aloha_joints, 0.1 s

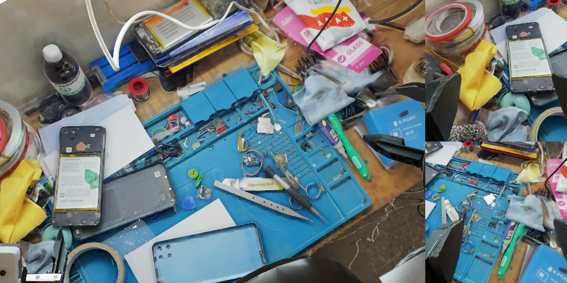R joints 20 -37 -70 -48 28 74 73, 169 -276 173, 75 35 -56, 38 -92 -6, 80. L joints -2 35 25 -43 -8 59 -45, 284 198 113, 80 -38 -47, -49 -86 -15, 80. Camera 104 23 697, 27 -16 -95, -51 -86 0
[-0.033, 0.612, 0.443, -0.755, -0.140, 1.032, -0.788, 1.00, 0.348, -0.654, -1.230, -0.830, 0.489, 1.294, 1.277, 1.00]

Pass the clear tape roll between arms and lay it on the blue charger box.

[0.072, 0.781, 0.381, -0.685, -0.333, 0.871, -0.696, 1.00, 0.348, -0.654, -1.230, -0.830, 0.489, 1.294, 1.277, 1.00]
